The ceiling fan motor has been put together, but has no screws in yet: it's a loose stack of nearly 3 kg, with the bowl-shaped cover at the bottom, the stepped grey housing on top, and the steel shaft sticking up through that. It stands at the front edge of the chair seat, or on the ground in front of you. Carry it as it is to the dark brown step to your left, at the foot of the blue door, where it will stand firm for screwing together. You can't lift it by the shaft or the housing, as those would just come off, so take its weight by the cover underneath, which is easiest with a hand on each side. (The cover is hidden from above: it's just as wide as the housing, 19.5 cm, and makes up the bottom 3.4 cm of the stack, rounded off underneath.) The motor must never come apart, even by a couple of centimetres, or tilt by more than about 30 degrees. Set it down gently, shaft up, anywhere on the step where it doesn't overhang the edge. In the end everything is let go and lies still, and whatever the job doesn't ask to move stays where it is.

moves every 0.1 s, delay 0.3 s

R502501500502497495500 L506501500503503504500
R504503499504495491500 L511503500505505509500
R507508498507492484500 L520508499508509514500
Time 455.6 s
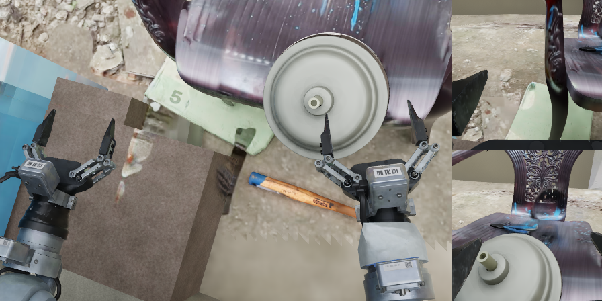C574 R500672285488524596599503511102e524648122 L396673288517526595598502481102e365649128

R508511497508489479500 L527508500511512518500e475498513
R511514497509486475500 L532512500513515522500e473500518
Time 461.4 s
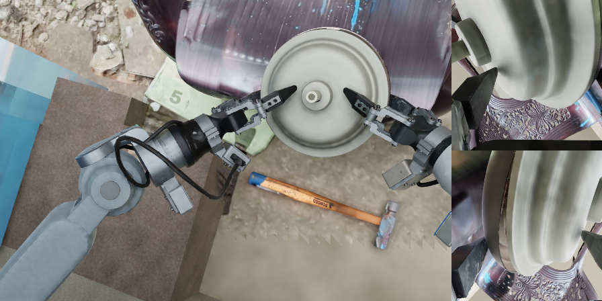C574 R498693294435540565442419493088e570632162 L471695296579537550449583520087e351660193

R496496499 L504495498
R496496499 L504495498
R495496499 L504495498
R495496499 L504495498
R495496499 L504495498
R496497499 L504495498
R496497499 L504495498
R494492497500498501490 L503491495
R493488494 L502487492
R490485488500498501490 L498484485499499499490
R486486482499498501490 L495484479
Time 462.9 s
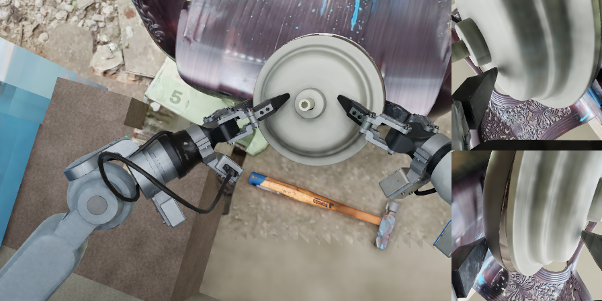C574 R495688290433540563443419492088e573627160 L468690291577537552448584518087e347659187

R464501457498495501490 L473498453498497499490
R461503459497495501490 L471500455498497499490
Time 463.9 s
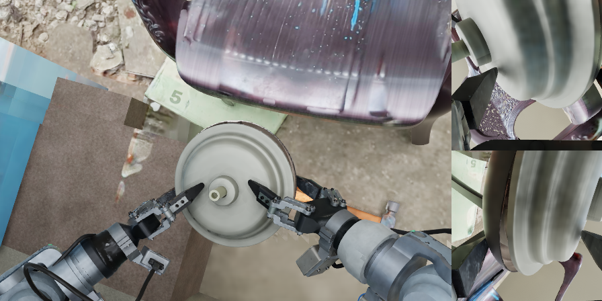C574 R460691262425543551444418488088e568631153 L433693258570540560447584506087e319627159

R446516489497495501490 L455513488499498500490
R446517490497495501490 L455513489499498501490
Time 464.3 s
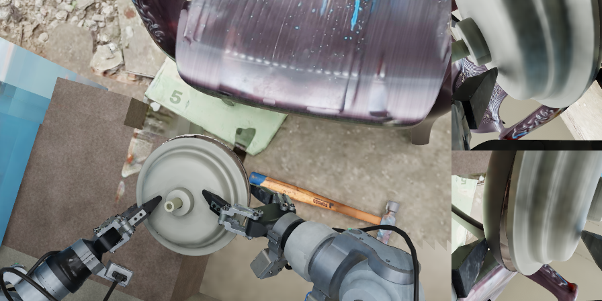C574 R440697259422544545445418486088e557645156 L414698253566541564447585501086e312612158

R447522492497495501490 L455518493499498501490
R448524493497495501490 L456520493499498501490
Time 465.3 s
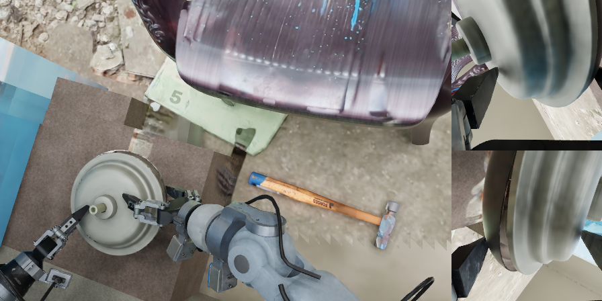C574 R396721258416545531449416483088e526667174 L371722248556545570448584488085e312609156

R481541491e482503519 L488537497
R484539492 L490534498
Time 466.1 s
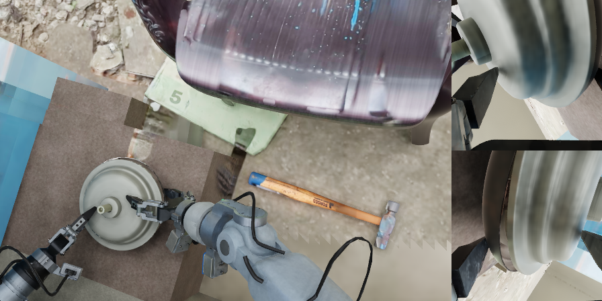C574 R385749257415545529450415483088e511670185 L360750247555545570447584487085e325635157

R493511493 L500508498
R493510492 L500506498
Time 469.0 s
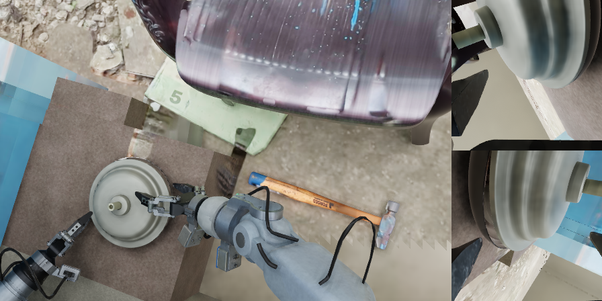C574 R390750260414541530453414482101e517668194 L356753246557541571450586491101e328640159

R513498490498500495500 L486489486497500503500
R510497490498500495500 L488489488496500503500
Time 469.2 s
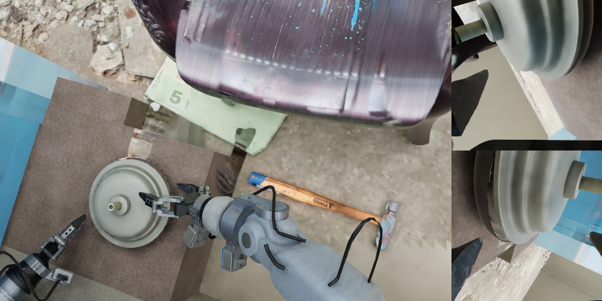C574 R393748259413541529453414482101e521667193 L354751244557541571450586491101e326637158

R508505490498500496500 L491497489496500503500
R508514491498500496500 L491504490497501503500
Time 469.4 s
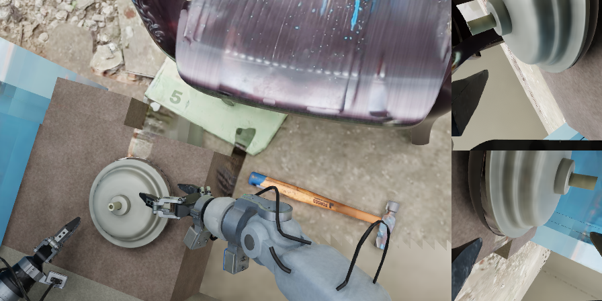C574 R394744259414541529453414482101e524667192 L353747243557541571450586491101e324633157

R509520491498500495500 L491509490497500503500
R509520491498500495500 L489510491497500503500
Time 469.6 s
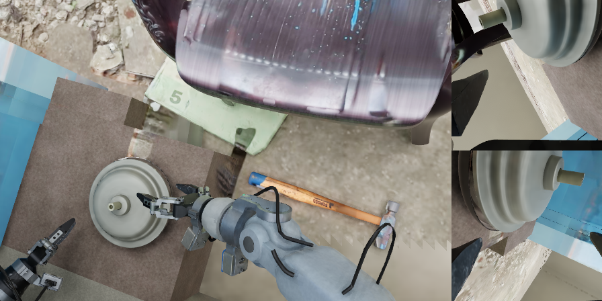C574 R394741259414541529453414482101e526666191 L352744243557541571449586490101e322630156

R509520491498500495500 L489510490497500503500
R509520492498500495500 L490510490497500503500
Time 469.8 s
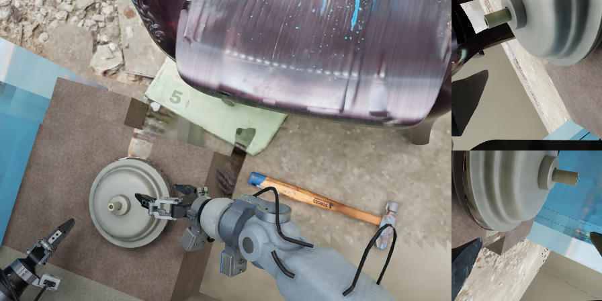C574 R394740259413541529453413482101e526666191 L352743243557541571450586491101e321629156

R507515494499499497500 L493507492497500502500
R504509496 L496504496
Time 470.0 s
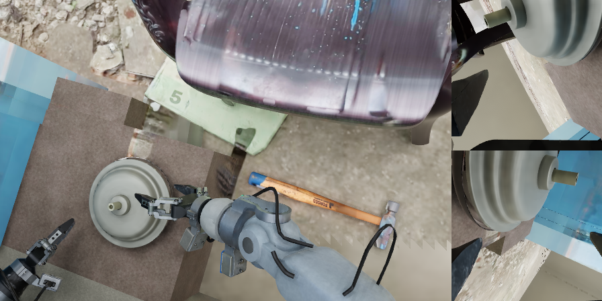C574 R394740259414541529453414482101e526666191 L352743243557541571449586491101e321629156

R502505497 L497502498
hold
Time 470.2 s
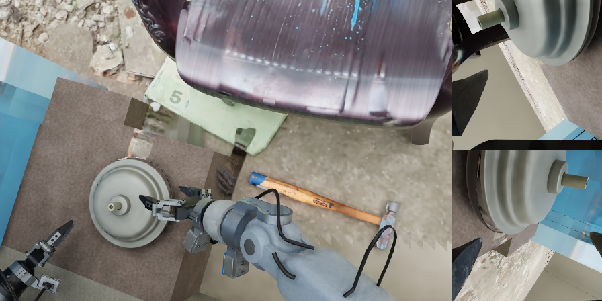C574 R396743258415543529451415483101e526666191 L351745241556543570448585489101e321629156

hold
hold
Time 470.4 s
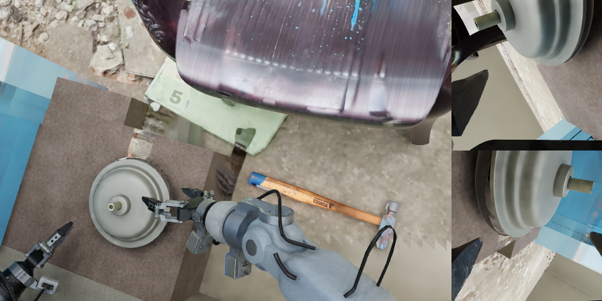C574 R396744257415544528450415483101e527666190 L350745241556544570448584488101e321629156

hold
hold
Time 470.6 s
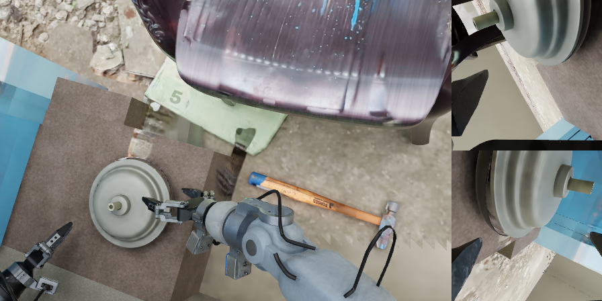C574 R396744257415544528450415483101e527666190 L350745241556545570448584488101e321629156

hold
hold
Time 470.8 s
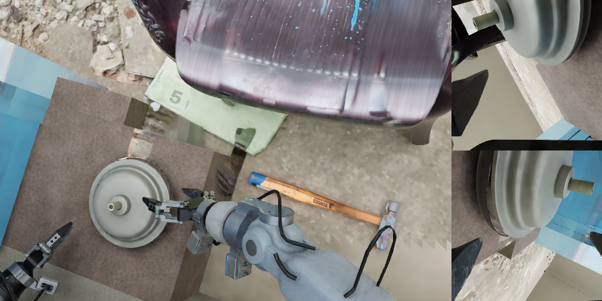C574 R396745257415544528450415483101e527666190 L350745241556545570448584488101e321629156

hold
hold
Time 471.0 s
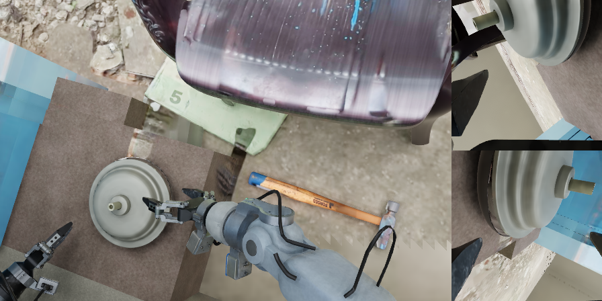C574 R396745257415544528450415483101e527666190 L350745241556545570448584488101e321629156

hold
hold
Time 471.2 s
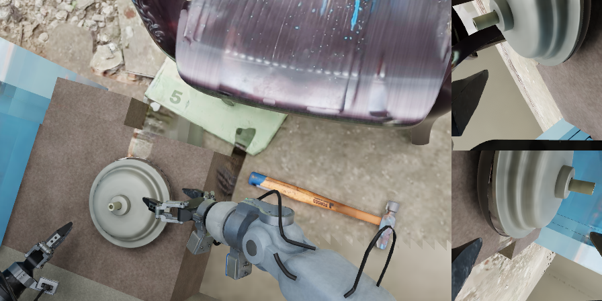C574 R396745257415544528450415483101e527666190 L350745241556545570448584488101e321629156

hold
hold
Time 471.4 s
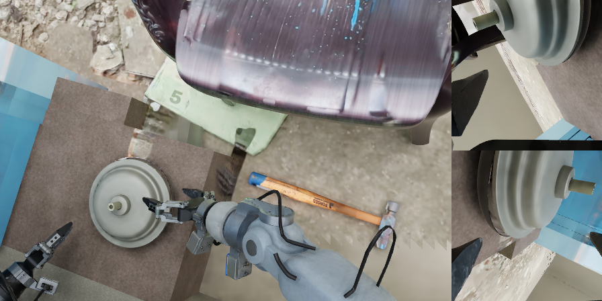C574 R396745257415544528450415483101e527666190 L350745241556545570448584488101e321629156

hold
hold
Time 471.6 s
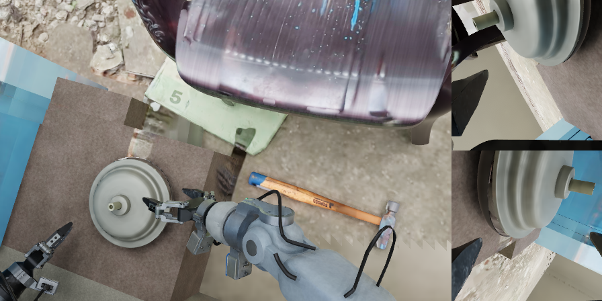C574 R396745257415544528450415483101e527666190 L350745241556545570448584488101e321629156

done
